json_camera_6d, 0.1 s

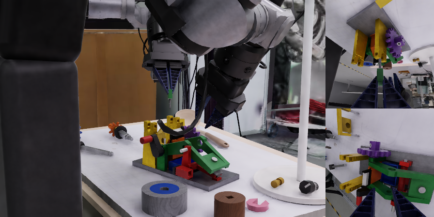R 92 27 1070, -29 68 67, 68 64 -35, 29. L 18 -45 1216, 8 89 -45, 98 1 20, 9. Camera 385, 0 -98 -21
{"right": {"position": [0.092, 0.027, 1.070], "rotation": [0.671, -0.356, 0.650, 0.681, 0.642, -0.352], "gripper": 0.029}, "left": {"position": [0.018, -0.045, 1.216], "rotation": [-0.185, 0.460, 0.868, 0.979, 0.014, 0.202], "gripper": 0.009}}

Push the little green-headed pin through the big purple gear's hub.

{"right": {"position": [0.092, 0.027, 1.070], "rotation": [0.671, -0.356, 0.650, 0.682, 0.642, -0.352], "gripper": 0.030}, "left": {"position": [0.032, -0.044, 1.220], "rotation": [-0.035, 0.436, 0.899, 0.997, -0.046, 0.061], "gripper": 0.000}}
